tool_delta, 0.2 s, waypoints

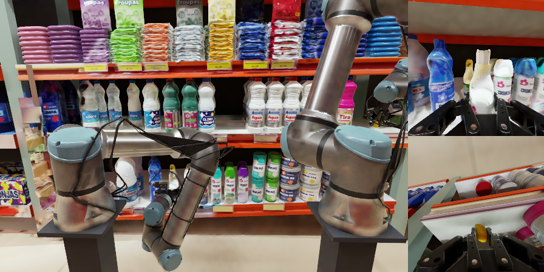R 798 232 1080, 12 82 56, -98 0 22, 28. L -161 551 1081, 13 15 98, 99 -1 -13, 49. Camera 866, 0 25 97, 100 2 0

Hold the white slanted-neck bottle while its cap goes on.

R500500500500500500472 L499499495499500500460
